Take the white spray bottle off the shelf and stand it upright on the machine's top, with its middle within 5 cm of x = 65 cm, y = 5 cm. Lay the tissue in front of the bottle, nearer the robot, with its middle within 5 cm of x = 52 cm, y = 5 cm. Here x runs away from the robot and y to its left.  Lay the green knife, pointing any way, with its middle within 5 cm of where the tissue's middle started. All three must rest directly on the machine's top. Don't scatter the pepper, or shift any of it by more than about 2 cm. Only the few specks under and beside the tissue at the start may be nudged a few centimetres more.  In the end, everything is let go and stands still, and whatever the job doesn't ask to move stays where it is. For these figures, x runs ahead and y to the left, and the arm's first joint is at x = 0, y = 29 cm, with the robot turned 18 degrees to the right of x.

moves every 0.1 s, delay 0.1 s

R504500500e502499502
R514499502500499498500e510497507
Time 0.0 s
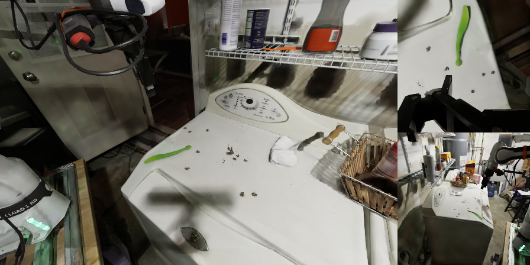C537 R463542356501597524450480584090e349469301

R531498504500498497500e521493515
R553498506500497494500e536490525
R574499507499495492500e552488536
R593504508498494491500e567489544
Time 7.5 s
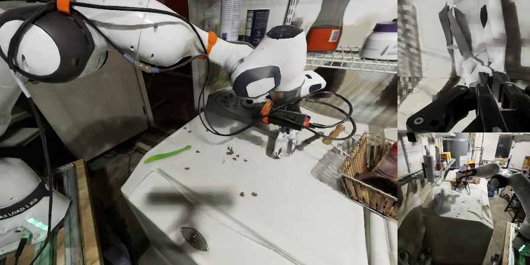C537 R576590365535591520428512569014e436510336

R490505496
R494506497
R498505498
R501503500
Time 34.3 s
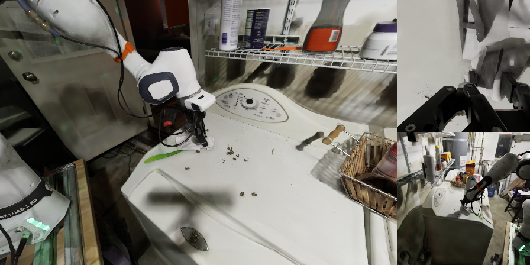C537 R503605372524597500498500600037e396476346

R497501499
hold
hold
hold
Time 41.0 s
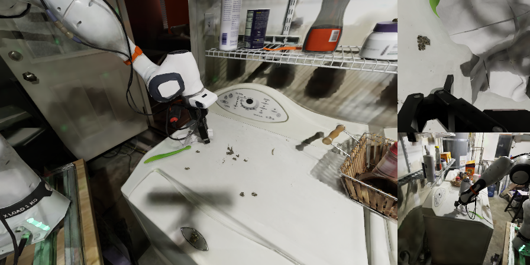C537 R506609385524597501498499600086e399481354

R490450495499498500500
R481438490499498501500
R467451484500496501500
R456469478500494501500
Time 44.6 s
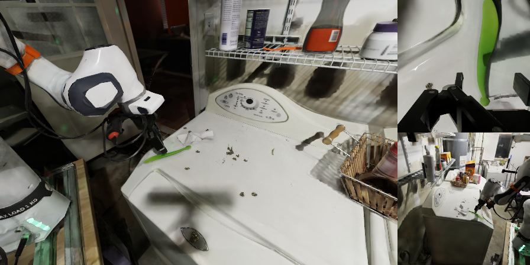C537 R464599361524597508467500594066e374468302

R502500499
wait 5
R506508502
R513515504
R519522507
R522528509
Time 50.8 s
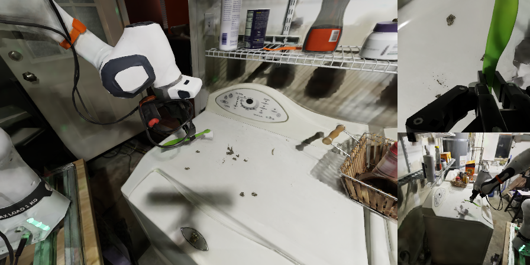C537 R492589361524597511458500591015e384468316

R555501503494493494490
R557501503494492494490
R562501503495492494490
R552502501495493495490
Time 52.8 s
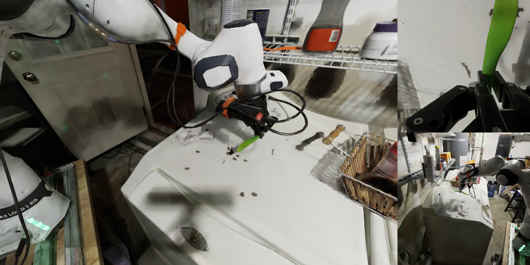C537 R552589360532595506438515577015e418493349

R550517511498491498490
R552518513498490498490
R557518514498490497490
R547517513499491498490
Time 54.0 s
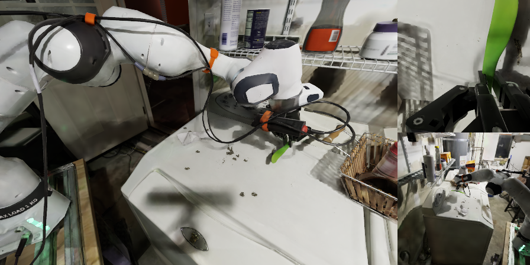C537 R577600358534594505432521570015e438519345

R508521513501495499490
R508521513502495499490
R507522512502495499490
R507524511502495499490
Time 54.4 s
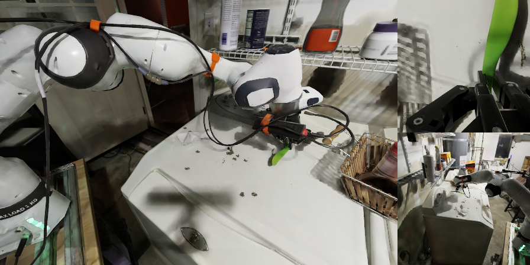C537 R578602358534594505432521570015e439521345

R507523511501495499490
R507521512501495498490
R506518513501495498490
R506516513501495498527
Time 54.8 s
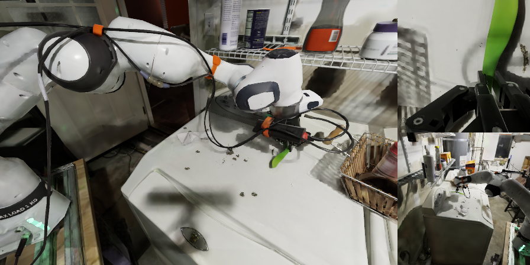C537 R578604358533594505431520570015e439523345

R506515513501496498527
R506515513501496498527
R506514510501496498518
R505510507500497498509
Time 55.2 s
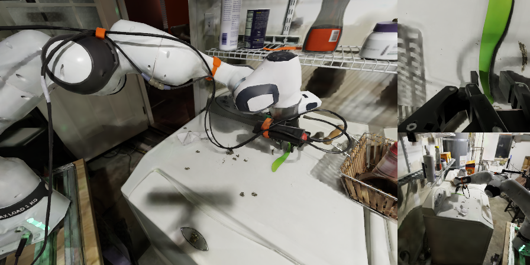C537 R579606360533594507430520569037e440525345

R504505503
R502500501
R500497499
R499497498
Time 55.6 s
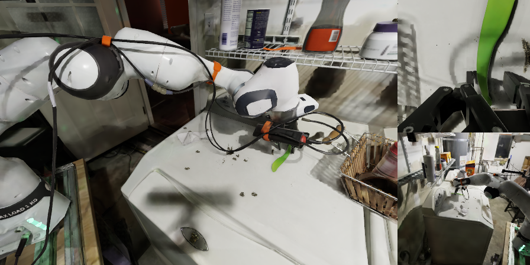C537 R580609362535593507429521567043e440527345

R499498498
R498499499
R498499499
R498499500
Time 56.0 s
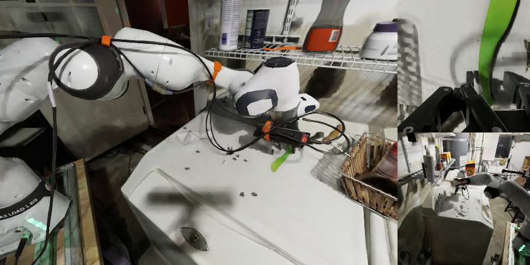C537 R581608361535593507429521567043e441527345

R498499500
R498499500
R498499500
R498499500
R498499500
R498499500
R498499500
R498499500
R498499500
R498500500
R498500500
R497501499
R497501499
R498501500
R498500500
hold
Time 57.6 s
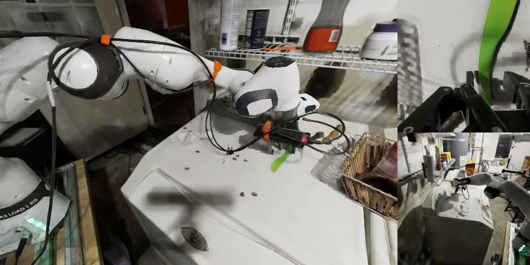C537 R580608361535593507429521567043e440527345

hold
hold
hold
hold
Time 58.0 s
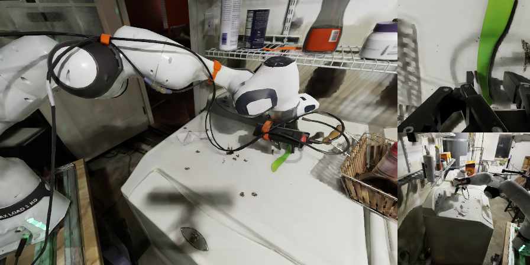C537 R580608361535594507429521567043e440526345

hold
R494484499502501499500
R488467498504501498500
R478447502506501497500
R470433506508501495500
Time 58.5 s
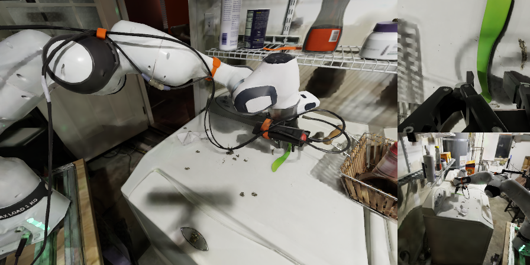C537 R579604361535593508430521568043e438522345

R461430517510501495500
R453433525510501495500
R449438531510501495500
R449442534509501495500
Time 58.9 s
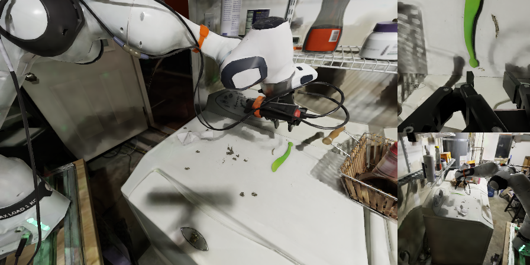C537 R571583367540590516431518570043e428503346

R450444534509502495500
R452443533509503495500
R454442531510504494500
R456440530509504494500
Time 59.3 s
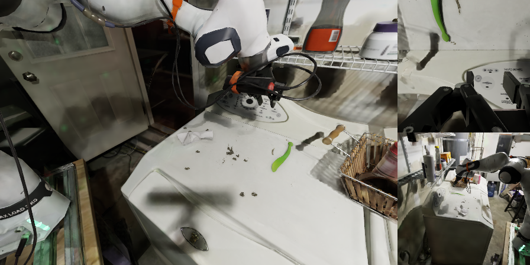C537 R557566379543587525431514571043e414488346

R457439530509504494500
R458438530508505494500
R459437531509505493500
R460437531509505493500
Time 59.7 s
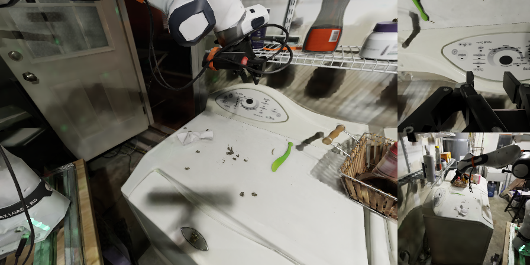C537 R545551389546583531432511573043e402478342

R461437531509504493500
R462436531509504493500
R463434531510504493500
R463433532510504493500
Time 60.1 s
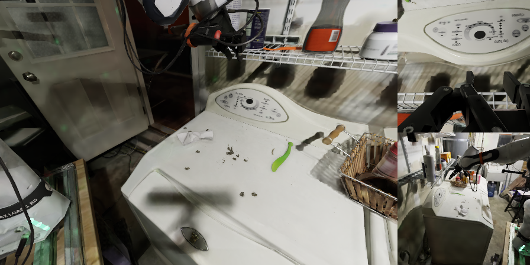C537 R531532402551578537434508575043e390471333

R464433533510504493500
R464432534511504493500
R468432538511504493500
R472433541511504492500
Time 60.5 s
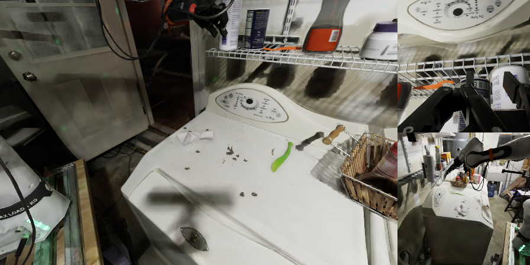C537 R518515413555572542436504577043e383468325

R487437550511504492540
R501441558511504492540
R512456545508504494540
R519470530505505495535
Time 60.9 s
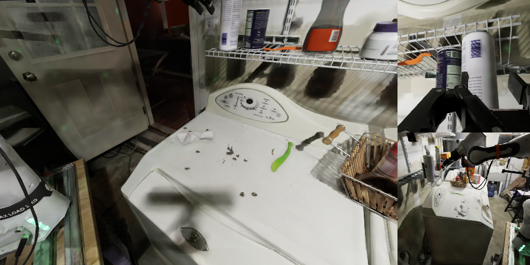C537 R509499426558565549436499577059e379467322

R521482517503505496526
R521487510502504496517
R519487508501504496508
R518486507502504496500
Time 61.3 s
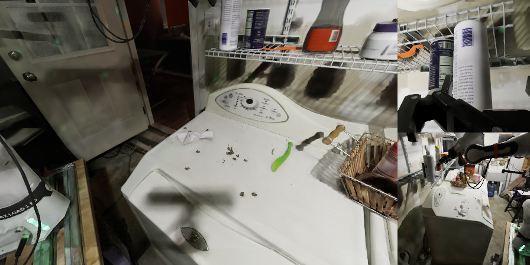C537 R510497430559563550437498577090e381467326

R517486506501503496500
R513489504501502497500
R509492502
R504495500
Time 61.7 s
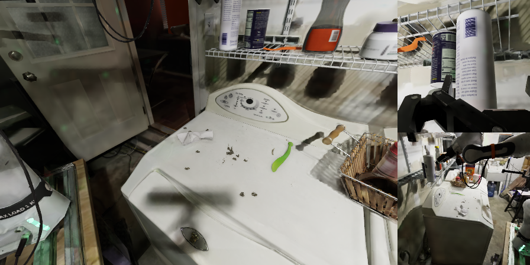C537 R513494432562561549439499579090e382468328

R500497499
R498499498
R497500498
R497501498
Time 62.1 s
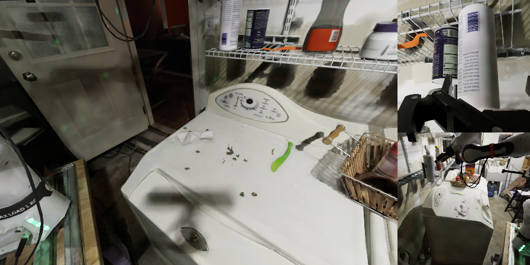C537 R515493432563561548439500579090e383468329

R497501499
R497501499
R497501499
R497501499
R497501499
R497501499
R497501499
R497501499
R497501499
R497501499
R498500499
R498500500
hold
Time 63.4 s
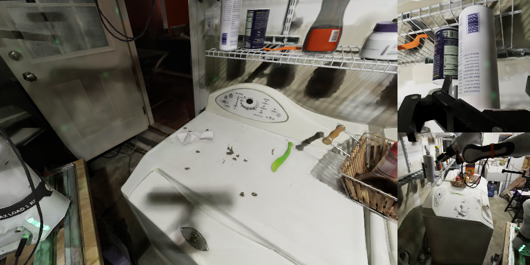C537 R514493431563561549439499579090e383468329

hold
hold
hold
hold
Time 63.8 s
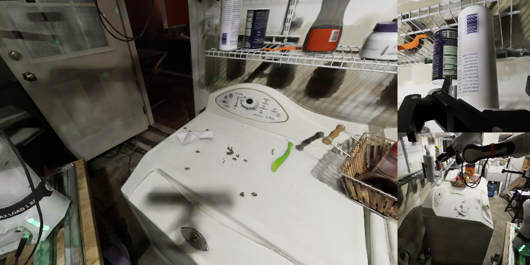C537 R514493432563561549439499579090e382468328

hold
R511500507
R522500513500500499500
R533500520
R542500526
R546500529
R547500532
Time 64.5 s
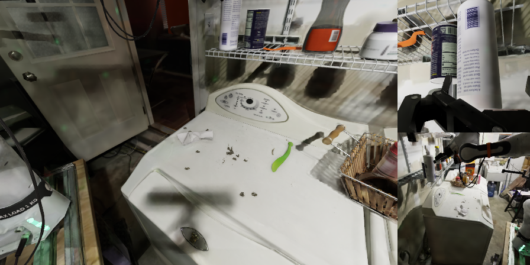C537 R519493435562560550439498579090e386470333

R545499532
R541498531
R533498525
R528498522
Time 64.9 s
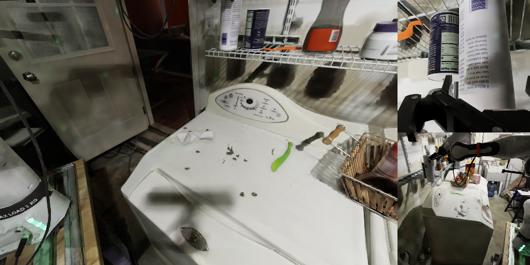C537 R528494441563560549440499580090e392474343

R524499520
R519499516
R514499513
R511500511
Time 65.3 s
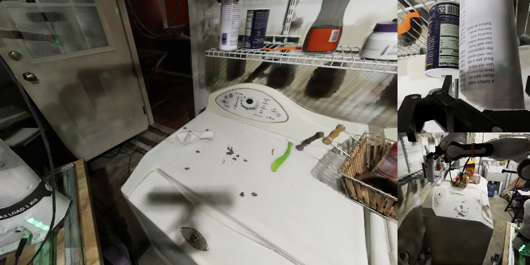C537 R533493444564560548440500580090e396477348

R508500509
R507500508
R507501507
R507500506499499500460
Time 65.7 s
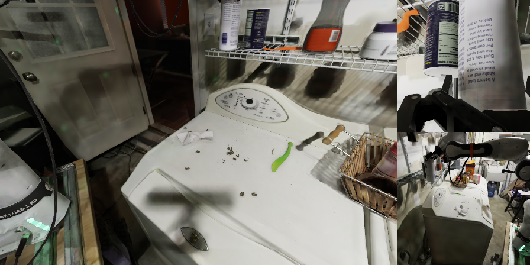C537 R534493445563560548440500580090e398479349

R505499505499499499460
R503499504500500499460
R501499502500500500460
R500499500500500500460
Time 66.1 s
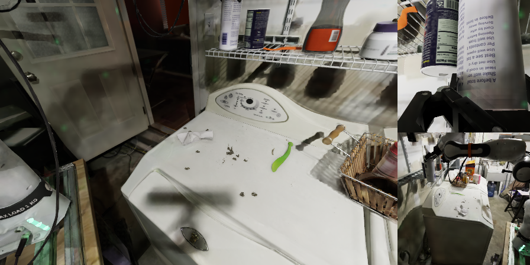C537 R535494447563561548439501579076e399480351

R499499500501500500460
R499499500501500500460
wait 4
R499495500
R499491500
R498484498
R496477497
R497478496
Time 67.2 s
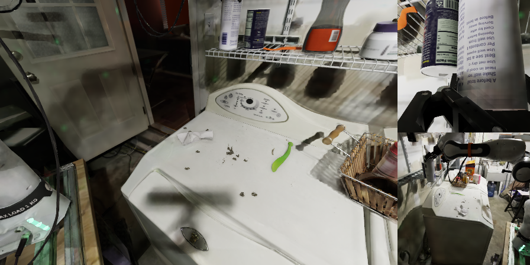C537 R535493447563561548439500579076e400480351

R498479496
R499483496
R499485496
R499486496
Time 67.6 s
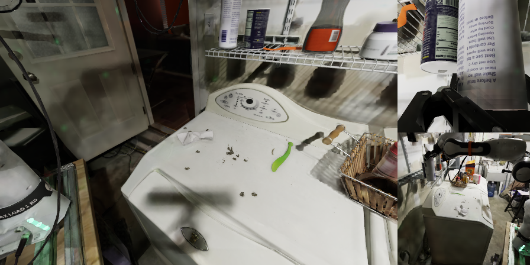C537 R535492447562561549439500579075e400480351

R499486496
R499487496
R499491497
R498495498
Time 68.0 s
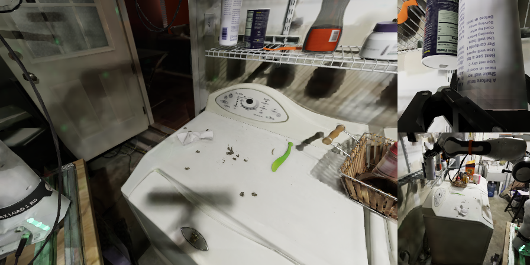C537 R535489446563560549439500579075e400480351

R498499498
R499501499
R499502499
R499502499
